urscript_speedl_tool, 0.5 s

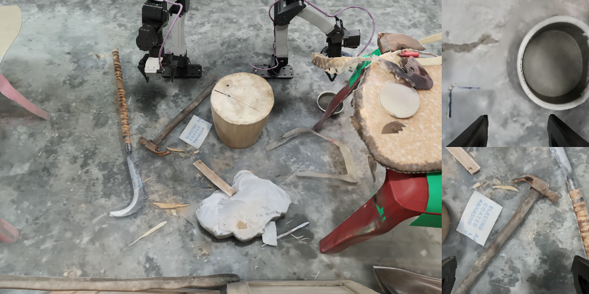R -222 988 788, 1 88 -47, -100 2 2, 90. L 550 1193 977, 21 91 -37, -53 -21 -82, 46. Camera 1297, 1 89 45, 100 -1 0

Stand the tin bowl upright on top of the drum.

speedl(in_tool([0.000, 0.000, 0.000, 0.00, 0.00, 0.00]), a=5) # right
rq_move(0) # right
speedl(in_tool([-0.001, 0.000, 0.002, 0.00, -0.01, 0.00]), a=5) # left
rq_move(127) # left
